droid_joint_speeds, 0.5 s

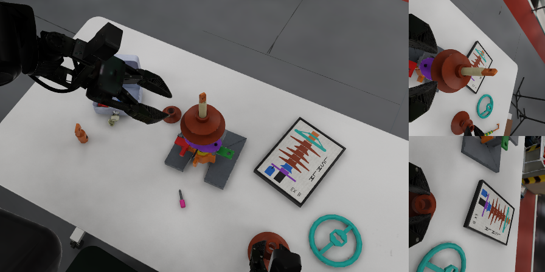R joints 30 -64 6 -132 -63 21 -27, 385 -257 71, 73 20 -65, 26 -97 -1, 30. L joints -51 54 -43 -118 57 56 -23, 496 67 248, 35 -70 -62, -90 -44 -1, 44. Camera 157 -213 954, 40 22 -89, 49 -87 0

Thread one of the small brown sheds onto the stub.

[-0.83, -0.30, 0.06, -0.14, -0.49, 0.55, 0.36, 0.83, 1.21, 0.84, 0.35, -0.37, 0.37, -0.98, 0.82, 0.53]
